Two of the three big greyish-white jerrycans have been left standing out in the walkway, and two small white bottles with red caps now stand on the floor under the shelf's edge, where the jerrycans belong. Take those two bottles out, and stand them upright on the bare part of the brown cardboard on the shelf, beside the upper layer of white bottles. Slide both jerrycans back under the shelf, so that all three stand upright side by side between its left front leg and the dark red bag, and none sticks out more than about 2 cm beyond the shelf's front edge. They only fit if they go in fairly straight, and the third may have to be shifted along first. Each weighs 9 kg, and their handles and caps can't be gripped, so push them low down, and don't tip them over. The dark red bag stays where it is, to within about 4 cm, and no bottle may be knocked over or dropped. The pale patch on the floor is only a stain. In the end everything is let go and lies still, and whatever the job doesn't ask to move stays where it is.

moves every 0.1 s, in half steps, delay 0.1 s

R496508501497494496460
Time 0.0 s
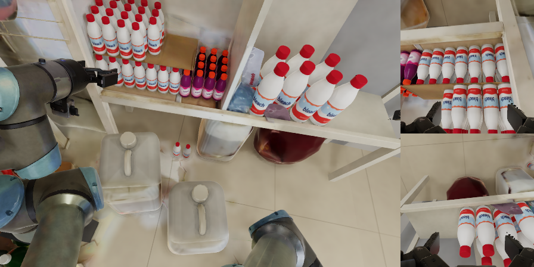C561 R632586315515587548403503525088 L450621365522557579403503525087

R490516503495486495460
R480534505490470487460
R473546508488460483460
R463566509483444476460
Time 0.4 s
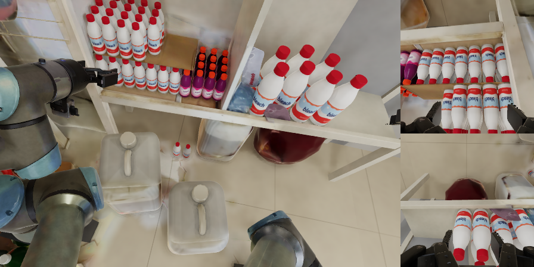C561 R629591316514588546401511509046 L450621365522557579403503525087

R455574512480436472460
R451582513478428471470
R451582513478430473485
R453582510480430474495
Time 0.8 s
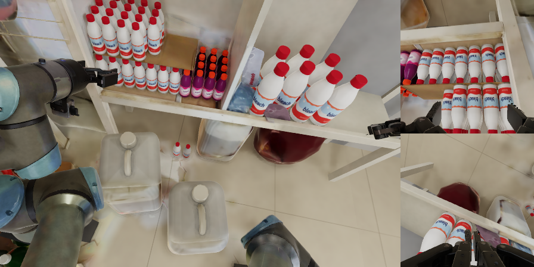C561 R621603318512591540407524471003 L450621365522557579403503525087

R453582512480430474500
R451584513482428474500
R451584513482426474500
R449584511482426474500
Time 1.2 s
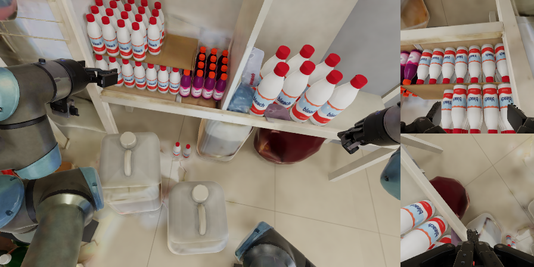C561 R611620320510594534440532427000 L450621365522557579403503525087

R451584511480426474500
R449586511481428476500
R449586511481428478500
R447588511481426478500
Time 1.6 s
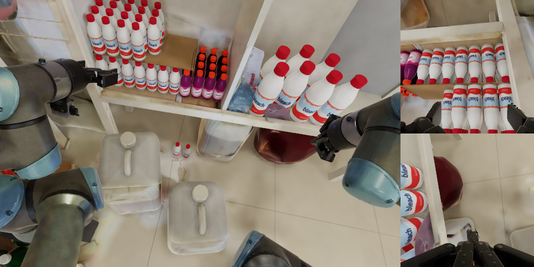C561 R602636322510596527484528405000 L450621365522557579403503525087

R445588511481426478500
R445590509481426478500
R443590510481426478500
R443592508479426479500
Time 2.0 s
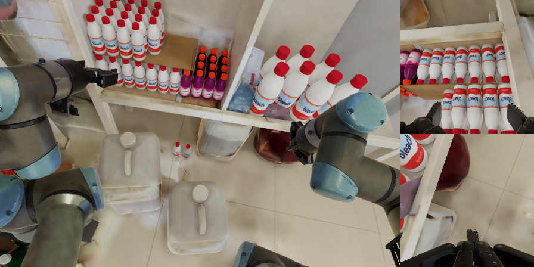C561 R592652324512597521533516407000 L450621365522557579403503525087

R441594510479426481500
R441596508479428481500
R439598510479426481500
R437602510477428481500
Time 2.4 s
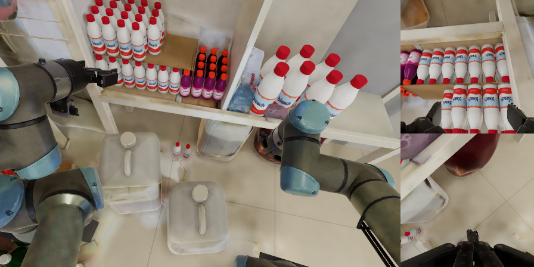C561 R581669326516598514573498431000 L450621365522557579403503525087

R437606510477426481500
R435610513477428481500
R433610515479426479500
R430614517475428479500
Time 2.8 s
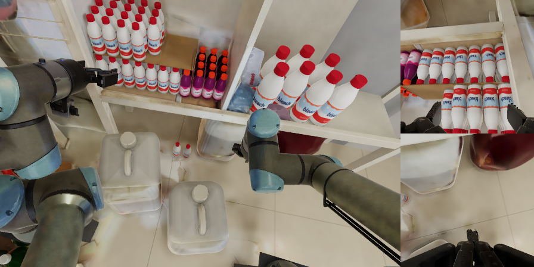C561 R569689328523597509594480473000 L450621365522557579403503525087

R428618518475428477500
R422618522469432476500
R419618525466434474500
R412610540464440474500
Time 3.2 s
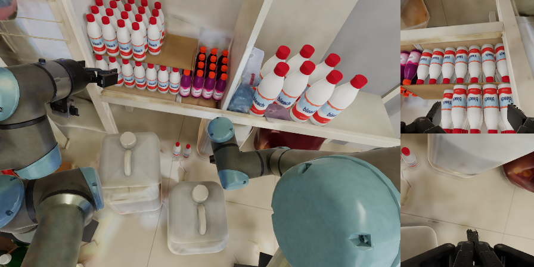C561 R555711332534594504592466520000 L450621365522557579403503525087

R410606550466442474500
R418590563477456481500
R428582566486466488500
R444570568499480496500
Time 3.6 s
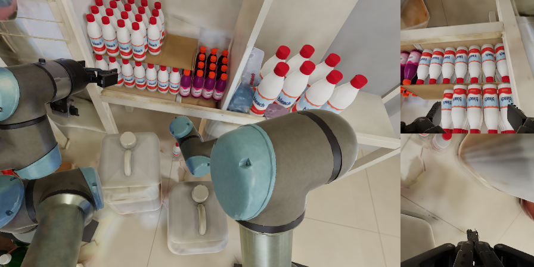C561 R539728343545589501576461552000 L450621365522557579403503525087

R452566567504484499500
R464558565511490505500
R468556565511492509500
R478542549511494509500
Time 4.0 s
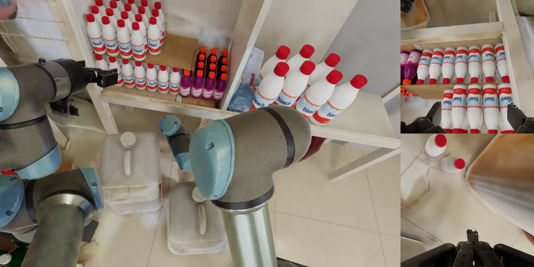C561 R532738353544590508572460556000 L450621365522557579403503525087

R485530536507496507500
R494514517
R497508508
hold
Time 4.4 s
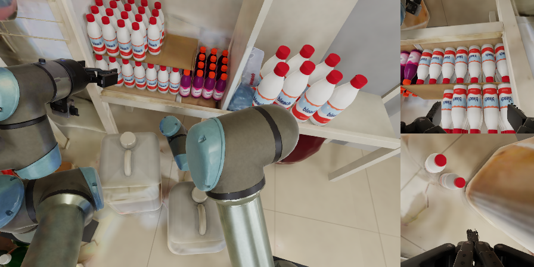C561 R530742359540591513572460556000 L450621365522557579403503525087

hold
R494510515504500501500
R490518530508498503500
R481534557515496508500
R480544575521492509500
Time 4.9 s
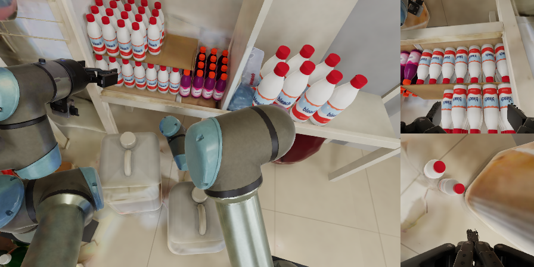C561 R528745364538591517573459555000 L450621365522557579403503525087

R480552589526492513500
R481554587528492512500
R488554588528494514500
R492554590530494514500
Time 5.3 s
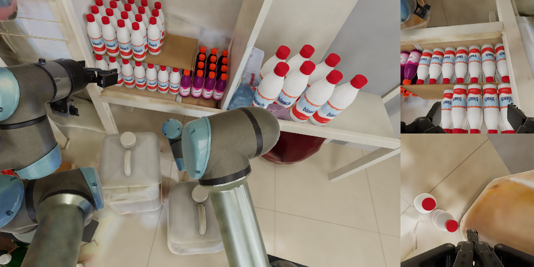C561 R525754381530589535574455551000 L450621365522557579403503525087

R502546594534496512500
R507540596537496507500
R515538597538500499500
R519538596539502493500
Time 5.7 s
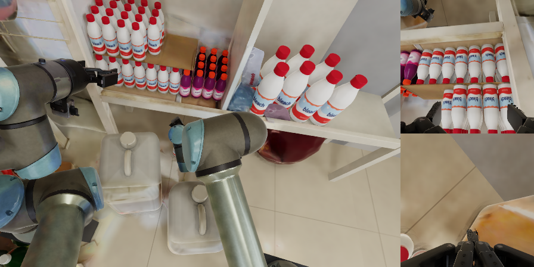C561 R525761396524582553575450543000 L450621365522557579403503525087

R521542582539504491500
R523548568539502489500
R523540539527502492500
R523526521517502494500
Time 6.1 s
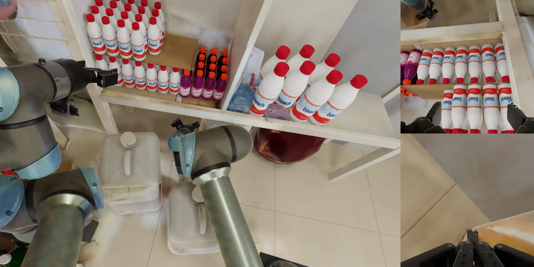C561 R529770412529563572572436527000 L450621365522557579403503525087

R519510504
R516506500
R516500498
R516500498
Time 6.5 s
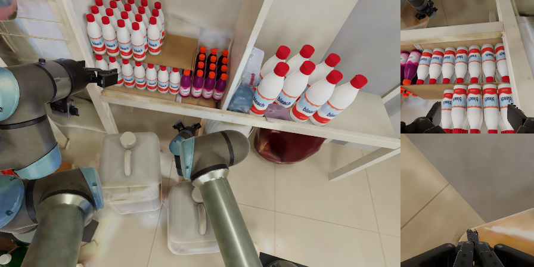C561 R532771412530561573572435524000 L450621365522557579403503525087

R514498500
R516494502
R521494503
R525492505
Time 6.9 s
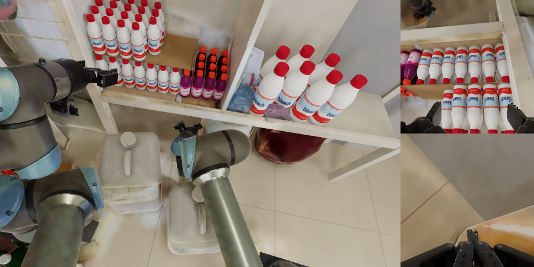C561 R533771412530561573571435525000 L450621365522557579403503525087

R527492505
R529492504
R529492506
R531492506
